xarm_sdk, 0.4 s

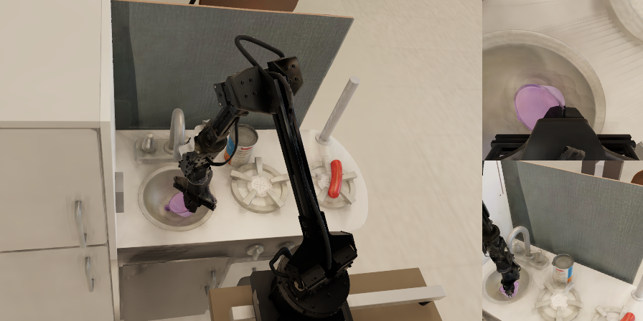R 260 117 7, -4 -3 -100, -65 -75 5, 4. Camera -196 252 768, 58 -26 -77, -17 -97 20
arm.set_servo_cartesian([260.2, 116.8, 7.3, 177.3, 0.4, -41.0])
arm.set_gripper_position(67)

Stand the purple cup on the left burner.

arm.set_servo_cartesian([254.0, 95.4, 68.6, 179.2, 0.3, -39.9])
arm.set_gripper_position(0)
